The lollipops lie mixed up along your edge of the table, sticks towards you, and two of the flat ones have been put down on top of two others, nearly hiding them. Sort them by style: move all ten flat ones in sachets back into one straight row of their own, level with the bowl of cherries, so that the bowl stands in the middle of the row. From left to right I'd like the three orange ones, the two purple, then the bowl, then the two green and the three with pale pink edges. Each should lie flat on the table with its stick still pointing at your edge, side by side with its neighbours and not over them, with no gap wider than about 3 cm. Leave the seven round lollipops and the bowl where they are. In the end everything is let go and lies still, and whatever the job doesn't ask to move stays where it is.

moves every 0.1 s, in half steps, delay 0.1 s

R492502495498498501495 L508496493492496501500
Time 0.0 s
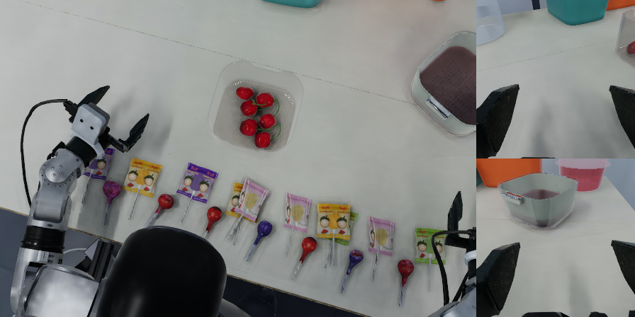C575 R598741302519520596598501480083e549723235 L449745343554524581581509443083e421735260

R486504491496496501495 L513494484484494502500
R475506486494494502490 L523490472475490503500
R473504485494494502492 L529492465472488506500
R465504481493494503486 L535494458473488508495
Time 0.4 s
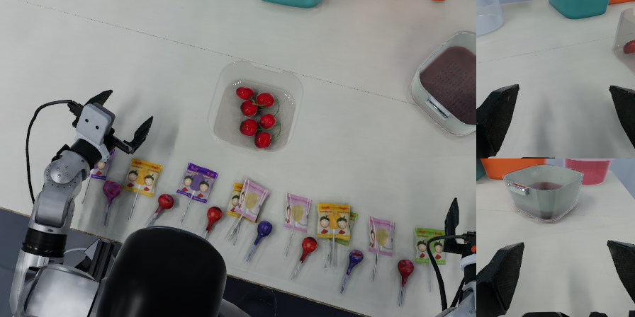C575 R595743299517525595599500483074e549724231 L452743340550532580584505446083e421735260

R462502480493494503490 L538498455472488511495
R459504477493494505485 L542498454475490514495
R459502477493496503489 L545504450476490516500
R458504475491498504484 L544510447477492518500
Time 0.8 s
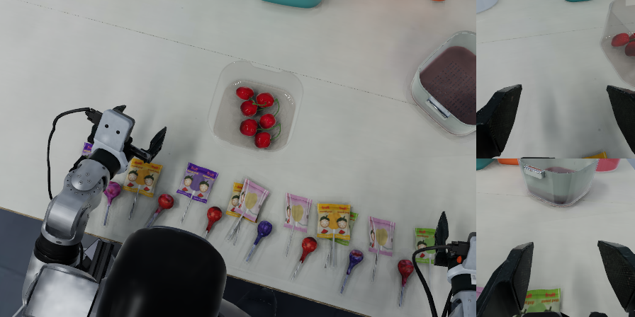C575 R588745295512532594599500487056e546724224 L459742334541547578588503453077e426737262

R456502476491498504488 L542512447477494518500
R456504474491498504483 L528512461482498515500
R454504471491498504488 L518512474489502511500
R454506471490500502482 L517508478491504505500
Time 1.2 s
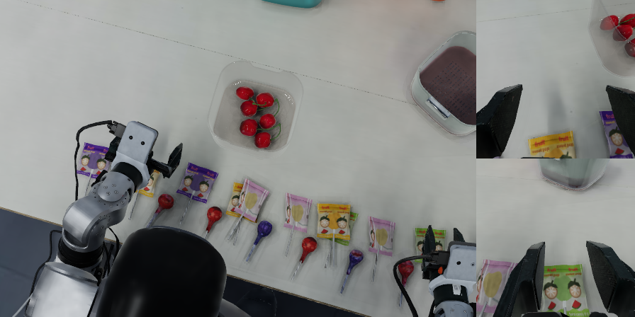C575 R580747289510540591599501489035e542724216 L465743327533558575590505456076e435739266

R454504471488500502487 L519504482491502504500
R454506469488502502491 L524506480491504504500
R453506467488502502500 L527508477488504502500
R453506467488502502500 L528510472489504504500
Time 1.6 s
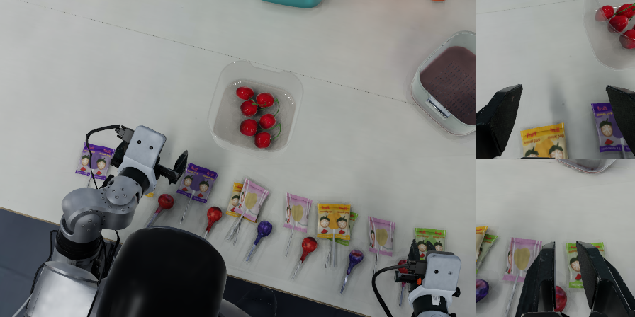C575 R571749284508547588599501490018e538722209 L467743324530562573590507457076e434738268

R455508466486502503500 L536510467488506502500
R455508468486504503500 L541512463486508503500
R461508470488504502500 L543512462484510502500e498494516
R470504477492504501500 L538512466486510501500e478490521
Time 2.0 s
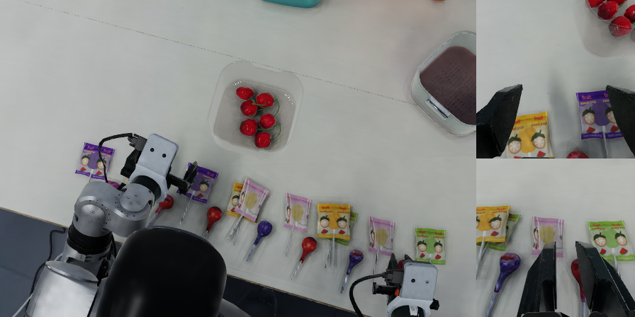C575 R562751279508554584599502490018e534720203 L472745320529567568590506456076e437738269

R479504480494504502500 L533512470487508501500
R485504482494504502500 L532510472489508498500
R487506484494504502500 L526510479491508499500
R490504485494504502500 L519508482492506501500
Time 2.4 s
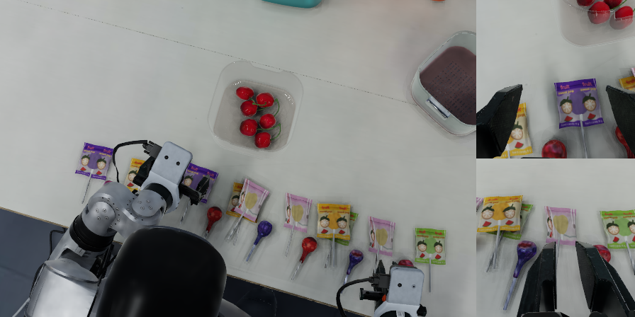C575 R558751276508557582599502489018e531719201 L477747315532572562588503452076e433737272

R490506485494504502500 L518506485494506500500e485488521
R492506484494504502500 L518506485493506498500
R492506486496504501500 L519506484492506497500
R492506486496504501500 L516506487494504500500
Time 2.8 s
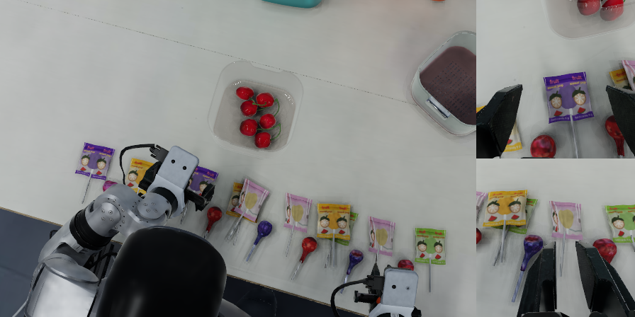C575 R556752275508559580599501489018e530718200 L479748313533574559586502449076e431735275

R496504489 L512504491e491490516
R498504490 L507504495
R501506491 L503502497
R501506491
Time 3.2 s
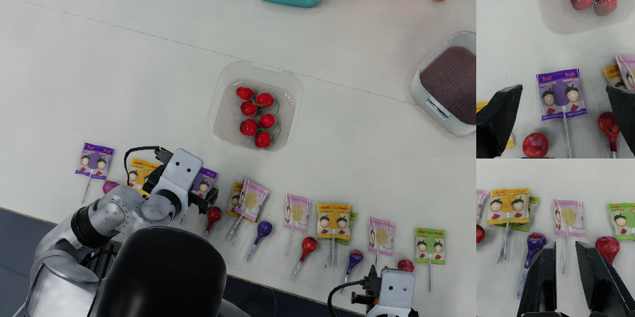C575 R555752274508559580599501489018e529718199 L480749311533575557586501449076e430734276

R501506491
R501504491
R502502493
R500502496
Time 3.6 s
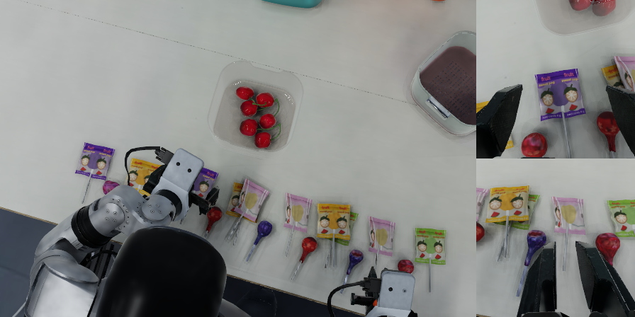C575 R555752274509560579599502488018e529718199 L481749311534575557586501448076e430734276

hold
hold
hold
R503512503496510500500 L501512508498492501500
R504524505492518501500 L501524514498484501500
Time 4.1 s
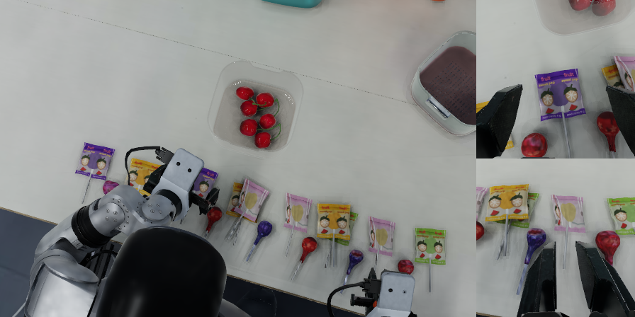C575 R555753273510560579599502486018e528718199 L481749311533576556586501448076e430734276

R500542506489518504500 L500540517498482501500
R497554503489516504500 L497548514499482503500
R496550500493510503500 L495544510501488502500
R499540496494506500500 L498536507503492501500
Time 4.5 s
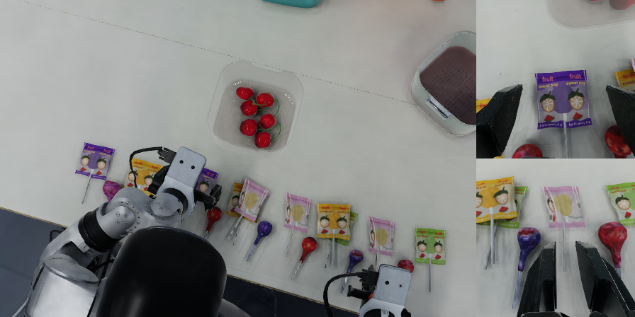C575 R556758275517563576597502477018e528721201 L481755313529577557589500455076e432736274

R500526500 L500526504
R499518503 L499520503
R498512501 L500512500
R498510501 L497508499
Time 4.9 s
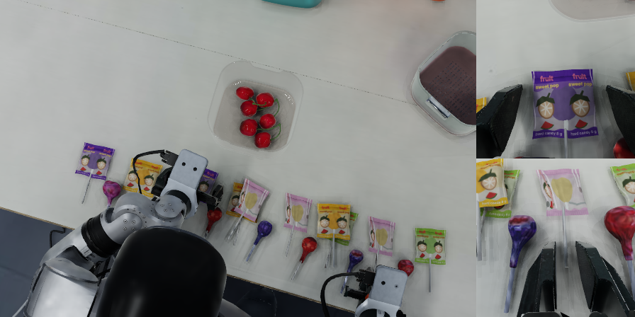C575 R556763274519565574597502474018e527723202 L481760314527577558591500458076e432736271

R497510499 L497506499
R497510497 L497508499
R497510497 L497508497
R497510497 L497508497
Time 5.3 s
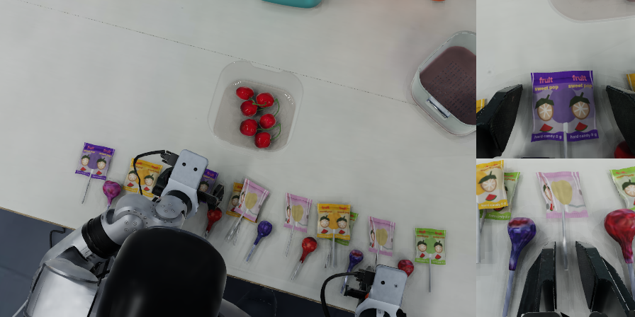C575 R556763275519564574597501474018e527723202 L481760315527576559591500458076e432737271

R497512497497500503483 L496506495498500501470
R496510495497500503483 L496506495496500501470
R502510493494502502495 L500506494496500501482
R501510491 L500506494496500501489
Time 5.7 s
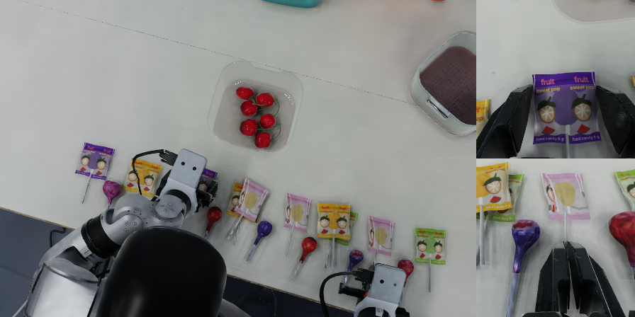C575 R555763276518563575597502475003e527723202 L481760315526576560591501459058e431736271

R501510491 L498506494498500501489
R501510491 L500506494498502501489
R502500495 L501492497
R503490497 L503480501
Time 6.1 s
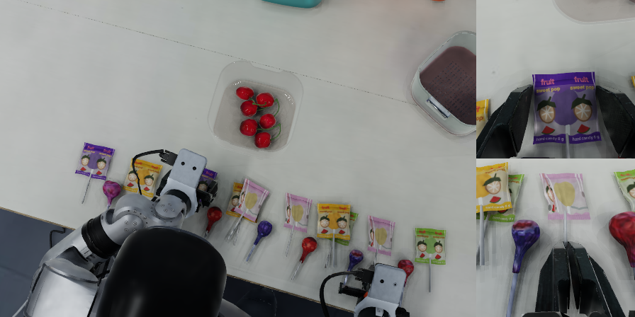C575 R555763276518564575597502475003e527723202 L481760315526576560591501459058e432736271

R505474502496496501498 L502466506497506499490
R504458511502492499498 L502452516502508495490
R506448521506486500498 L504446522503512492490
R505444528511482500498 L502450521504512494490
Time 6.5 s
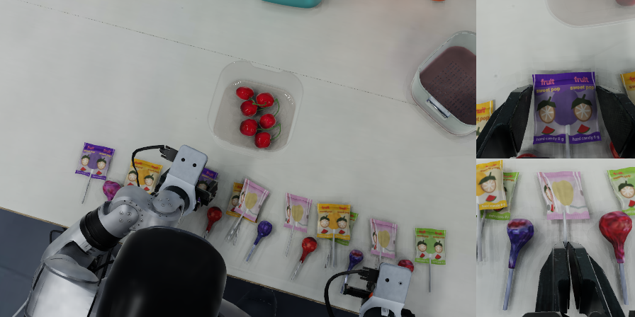C575 R557760275516568572597502476003e530722203 L481756315529578556589499454056e432736274

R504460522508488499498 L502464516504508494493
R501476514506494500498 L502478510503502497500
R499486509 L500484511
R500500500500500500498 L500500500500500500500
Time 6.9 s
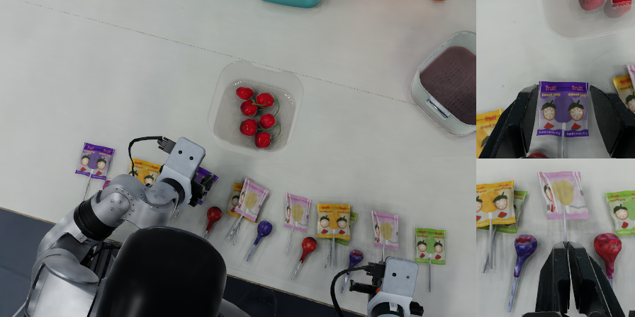C575 R557756276512567574598503481003e533721204 L481753316534578554587497450047e431734277

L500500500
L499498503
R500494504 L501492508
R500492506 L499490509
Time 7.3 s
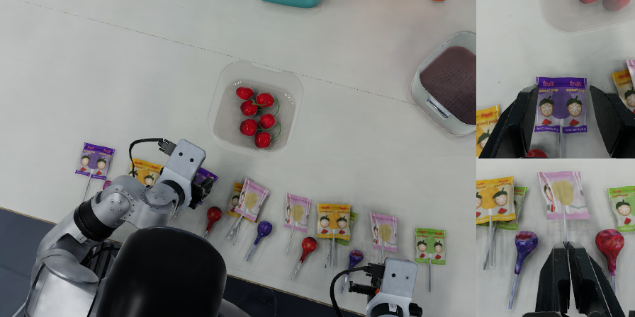C575 R557757276512568573598503481003e533721203 L481754315534579552586496449047e431734277

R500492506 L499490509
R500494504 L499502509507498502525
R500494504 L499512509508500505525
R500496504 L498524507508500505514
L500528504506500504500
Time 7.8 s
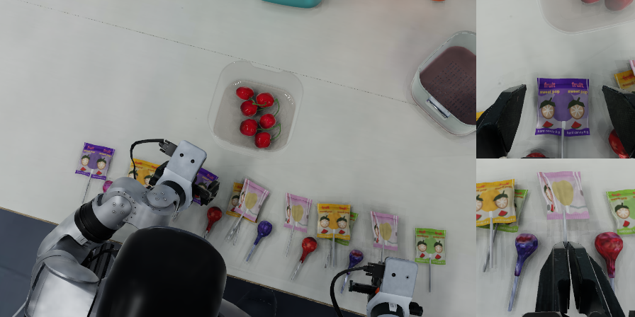C575 R557756276512567573598503481003e533721203 L481755315533578553586498449070e431734276

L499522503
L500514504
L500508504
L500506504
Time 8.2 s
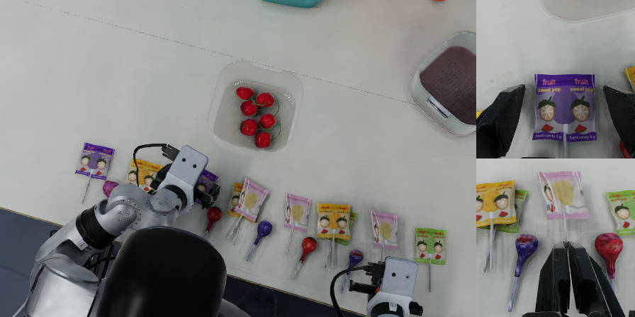C575 R557756276512567574598503482003e533721203 L481759315532578554586500449071e430735274

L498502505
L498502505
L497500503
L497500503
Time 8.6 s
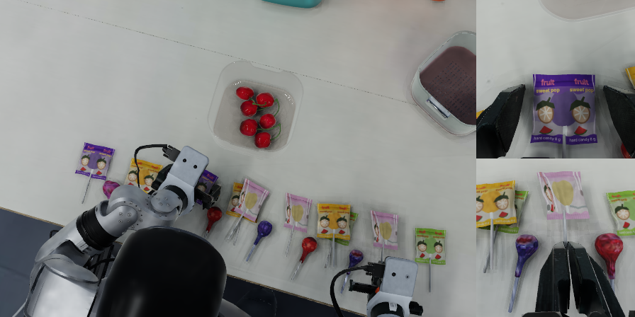C575 R557756277512566574598503482003e533721204 L481760315532578554586500449071e430735274

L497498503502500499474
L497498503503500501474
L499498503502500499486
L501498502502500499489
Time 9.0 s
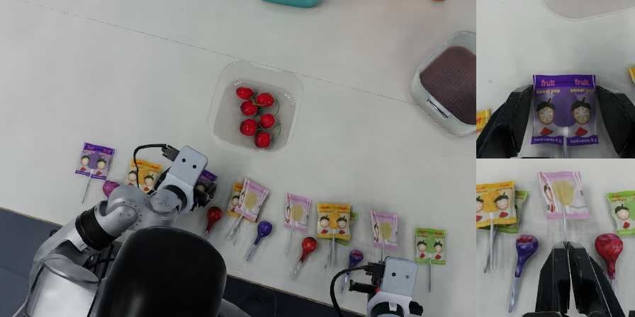C575 R557756277512566574598503482003e533721204 L481760315532577554586500449057e430735274

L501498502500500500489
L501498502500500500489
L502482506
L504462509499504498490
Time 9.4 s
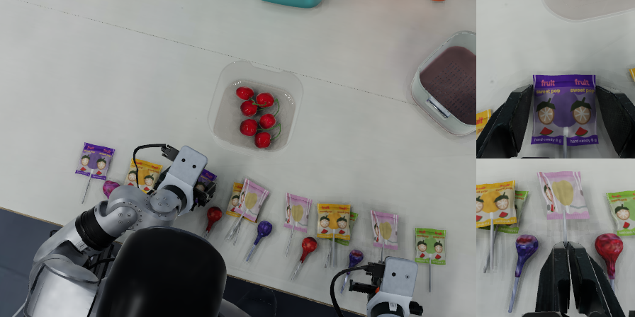C575 R557756277512566574598503482003e533721204 L481760316532577555586501449057e430735274

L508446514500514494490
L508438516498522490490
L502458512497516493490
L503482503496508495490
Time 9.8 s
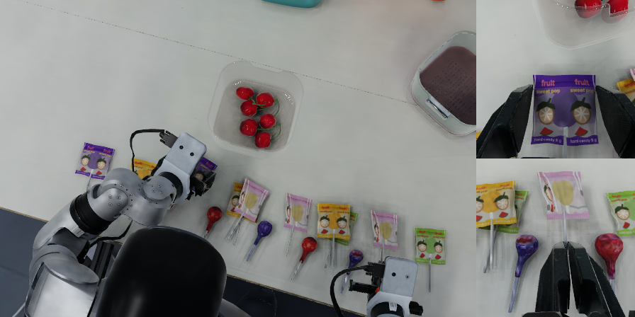C575 R557756277512566574598503482003e533721204 L481751319538576553582500443057e430732280

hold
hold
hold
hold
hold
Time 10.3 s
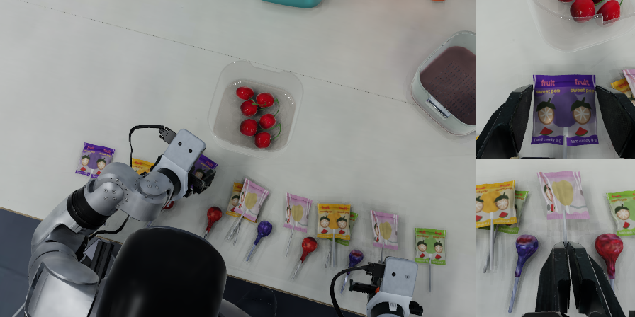C575 R557756277512566574598503482003e533721204 L482750319540576552581498441057e429731281

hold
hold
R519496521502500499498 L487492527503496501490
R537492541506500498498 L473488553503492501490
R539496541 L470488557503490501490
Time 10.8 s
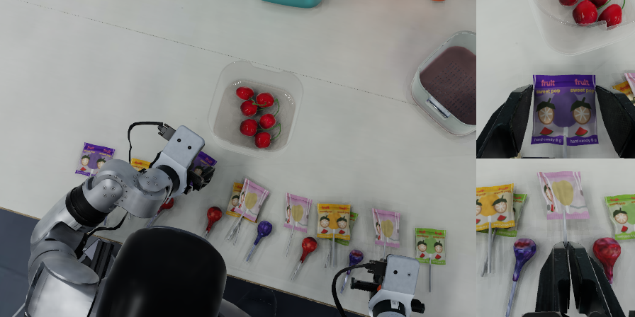C575 R559755279512565575598502482003e535721205 L481749321539576552581498442057e429730282

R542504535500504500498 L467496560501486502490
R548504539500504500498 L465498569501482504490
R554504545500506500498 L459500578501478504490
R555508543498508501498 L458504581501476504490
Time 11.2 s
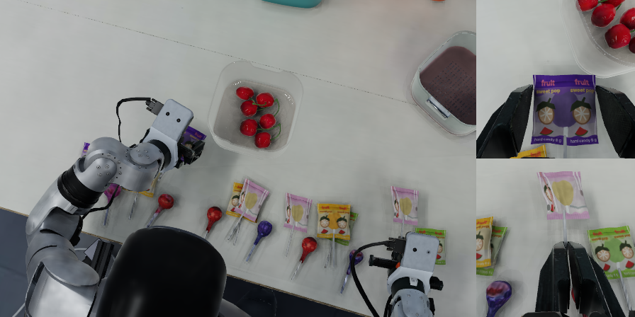C575 R567754288513563577598502481003e541723214 L476748332535576555585499448057e428726286

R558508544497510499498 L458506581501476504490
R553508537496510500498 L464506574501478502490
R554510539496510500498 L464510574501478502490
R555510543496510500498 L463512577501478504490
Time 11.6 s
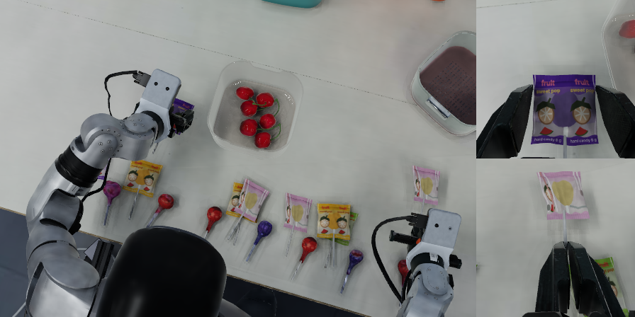C575 R576754297517563576597503477003e547723224 L470749345528577558591499458057e429723291

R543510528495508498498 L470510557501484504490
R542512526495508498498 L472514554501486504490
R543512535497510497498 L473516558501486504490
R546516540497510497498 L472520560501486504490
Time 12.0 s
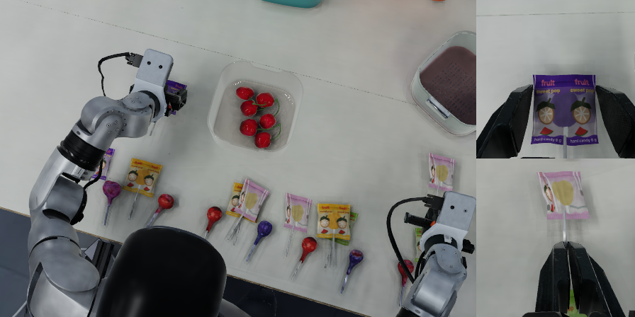C575 R583756304520564574596503472003e550722233 L466751355522577560594499467057e431719295

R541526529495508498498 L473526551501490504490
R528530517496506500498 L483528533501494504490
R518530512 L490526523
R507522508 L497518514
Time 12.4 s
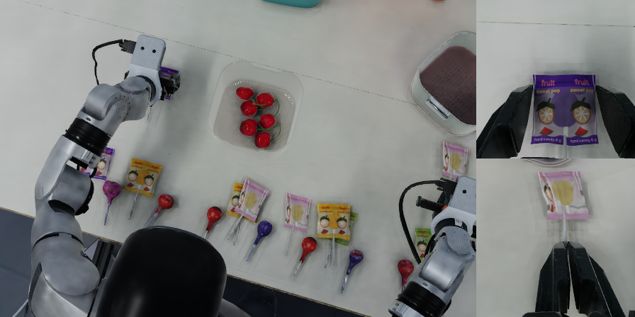C575 R589760309523566572594503467003e551721241 L462756362518578560596500472057e434716297

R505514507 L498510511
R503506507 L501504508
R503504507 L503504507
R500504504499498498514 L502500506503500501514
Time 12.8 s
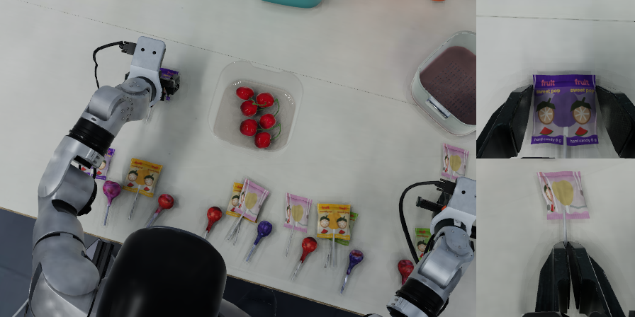C575 R590763309524565572594502466003e550722243 L462759363517578560596500473057e435716298

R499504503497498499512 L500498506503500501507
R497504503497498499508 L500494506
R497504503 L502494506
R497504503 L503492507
